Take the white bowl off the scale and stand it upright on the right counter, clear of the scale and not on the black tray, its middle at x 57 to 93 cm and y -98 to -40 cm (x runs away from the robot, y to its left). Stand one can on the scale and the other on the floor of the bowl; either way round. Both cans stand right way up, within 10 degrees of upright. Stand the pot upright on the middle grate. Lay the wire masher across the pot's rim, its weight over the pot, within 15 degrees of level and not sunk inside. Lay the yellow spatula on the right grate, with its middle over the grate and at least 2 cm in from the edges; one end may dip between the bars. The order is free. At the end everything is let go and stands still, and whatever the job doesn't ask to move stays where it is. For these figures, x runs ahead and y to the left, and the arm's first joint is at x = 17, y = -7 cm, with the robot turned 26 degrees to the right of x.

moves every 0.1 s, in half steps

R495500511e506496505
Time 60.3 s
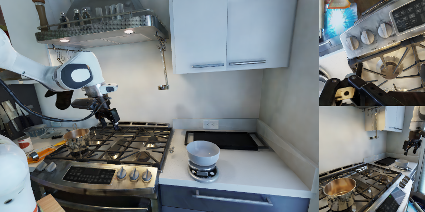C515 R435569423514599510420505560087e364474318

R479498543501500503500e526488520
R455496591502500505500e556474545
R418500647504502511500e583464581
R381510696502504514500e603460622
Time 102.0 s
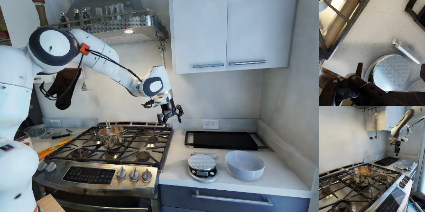C515 R511586461520597510589477538088e411483382

R452484485496502504500
R454484484
R458486481
R461488481
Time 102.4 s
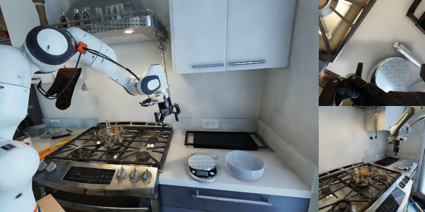C515 R507584463520597510589478539088e410482381

R463488480496504503500
R463490480496504503500
R466490479496504503500
R469492476
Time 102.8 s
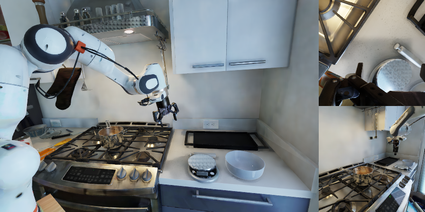C515 R505583464520597510590478538088e409482381

R473494473496502503500
R476496472495502502500
R478496471495502502500
R479496474496504503500
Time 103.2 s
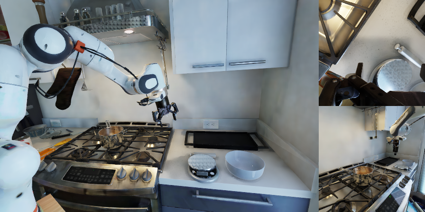C515 R504583464520597510590478539088e408481380

R479496474496504503500
R482496478
R486496484
R491496491
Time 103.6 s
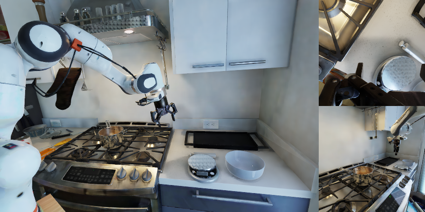C515 R502583461519598508590479538088e407480378

R497498496
hold
R504502502
R504502504
R504502504
R504502504
R504502504
R504502504
R504502504
R504502504
R504502504
R504502504
R504502504
R504502504
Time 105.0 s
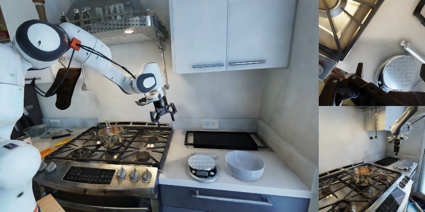C515 R501583461519598508590479537088e407480378

R503502504
hold
hold
hold
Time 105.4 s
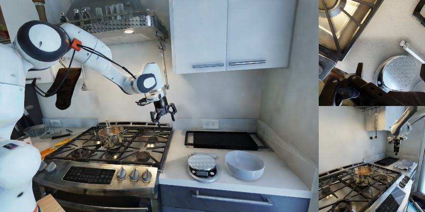C515 R502583461519598508590479538088e407480378

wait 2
R495500506500496500500e497500501
R480500528500484496500e494500504
R456502558498464490500e485500508
R424502596497440483500e475500514
R386506631496420476500e466502519
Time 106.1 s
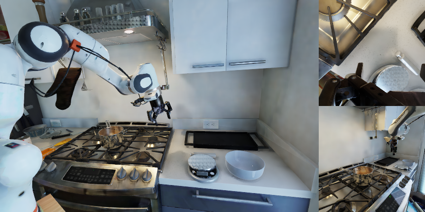C515 R495582471523597510581475553088e404480380

R347508656497400470500e456502521
R307510670497384465500e447500521
R265508674497368461500e440500517
R328506614498404472500e458498508
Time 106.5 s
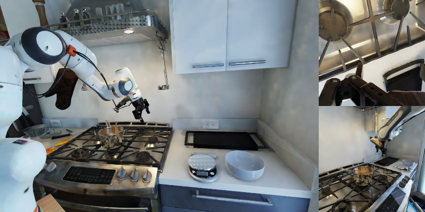C515 R469583496530593523541466585088e397481384

R299504608500396469500e455498505
R262498608502380461500e450496502
R313498577502404470500e463496498
R249500575503392468500e453496497
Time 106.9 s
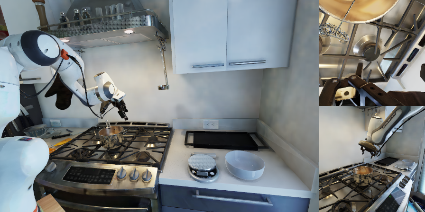C515 R435583515528588539485464592088e390481386

R200494566507374459500e445496495
R270494541507402468500e457496492
R220498520510392467500e449496490
R184492498515378461500e446496487
